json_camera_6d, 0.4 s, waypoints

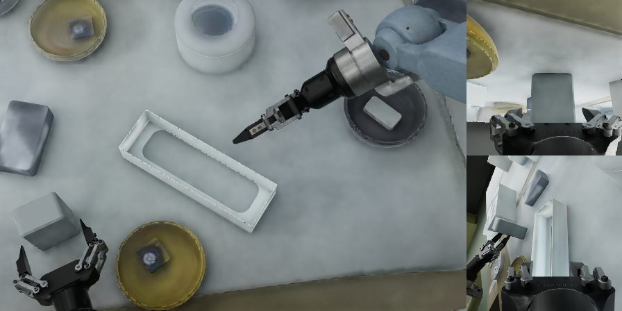R 16 -31 1012, -82 48 33, 27 -20 94, 59. L -280 121 967, -40 -62 68, -90 42 -15, 94. Camera 1011, 0 -35 -94
{"right": {"position": [0.016, -0.031, 1.012], "rotation": [-0.515, -0.857, -0.036, 0.266, -0.199, 0.943], "gripper": 0.059}, "left": {"position": [-0.280, 0.121, 0.967], "rotation": [0.192, 0.667, 0.720, -0.896, 0.418, -0.148], "gripper": 0.094}}

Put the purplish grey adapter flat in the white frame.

{"right": {"position": [0.112, -0.049, 0.946], "rotation": [-0.663, -0.696, -0.276, 0.316, -0.594, 0.740], "gripper": 0.060}, "left": {"position": [-0.283, 0.118, 0.972], "rotation": [0.189, 0.668, 0.720, -0.893, 0.422, -0.157], "gripper": 0.059}}
